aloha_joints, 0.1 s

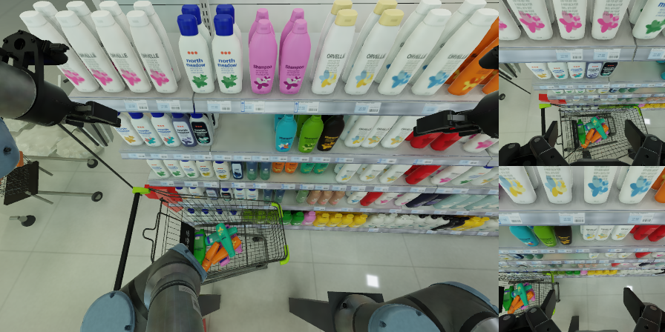R joints -73 -53 -113 -78 81 15, 371 -373 411, 47 -2 -88, 0 -100 2, 88. L joints -46 -56 -112 -83 70 41, 389 363 401, 46 -4 -88, -2 -100 3, 88. Camera 68 2 755, 52 4 -85, 4 -100 -2
[-0.808, -0.970, -1.948, -1.455, 1.219, 0.707, 1.00, -1.269, -0.930, -1.967, -1.355, 1.412, 0.259, 1.00]

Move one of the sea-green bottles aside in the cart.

[-0.885, -1.115, -2.059, -1.246, 1.265, 0.619, 1.00, -1.269, -0.930, -1.967, -1.355, 1.412, 0.259, 1.00]
